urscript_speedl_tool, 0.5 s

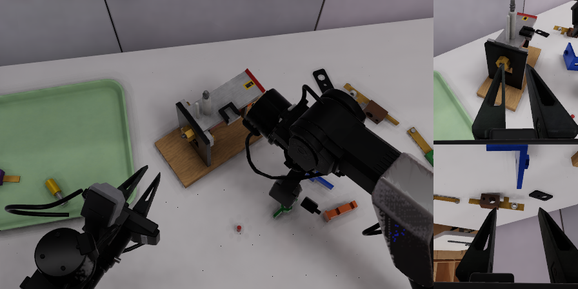R 180 804 320, 26 87 41, -81 -3 59, 39. L -98 712 221, 48 15 86, 87 1 -49, 19. Camera 912, 0 93 36, 100 0 0

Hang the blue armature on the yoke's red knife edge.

speedl(in_tool([0.003, 0.003, 0.004, 0.02, -0.03, -0.05]), a=5) # right
rq_move(146) # right
speedl(in_tool([0.000, 0.000, 0.000, 0.00, 0.00, 0.00]), a=5) # left
rq_move(201) # left
